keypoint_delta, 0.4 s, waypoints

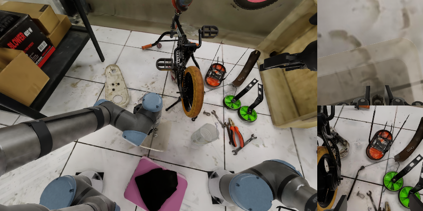R 390 321 309, -2 87 48, 100 2 2, 88. L -12 723 226, 0 100 0, 46 0 89, 24. Camera 743, 2 89 45, 100 -3 0

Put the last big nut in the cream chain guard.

R500500500495500500504500500 L508503496498501495503501503
